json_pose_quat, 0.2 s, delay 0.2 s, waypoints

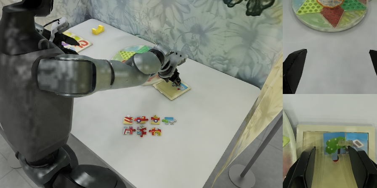R 428 -135 19, 53 -10 -84, -19 -98 0, 40. L 234 187 127, 65 -48 -58, -59 -81 1, 81. Camera -156 -451 579, 55 46 -70, 64 -77 0
{"right": {"position": [0.428, -0.135, 0.019], "rotation": [0.027, 0.954, -0.093, 0.282], "gripper": 0.040}, "left": {"position": [0.234, 0.187, 0.127], "rotation": [0.146, 0.847, -0.272, 0.432], "gripper": 0.081}}

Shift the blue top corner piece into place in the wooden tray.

{"right": {"position": [0.430, -0.135, 0.021], "rotation": [0.033, 0.953, -0.089, 0.286], "gripper": 0.041}, "left": {"rotation": [0.148, 0.846, -0.277, 0.430], "gripper": 0.082}}
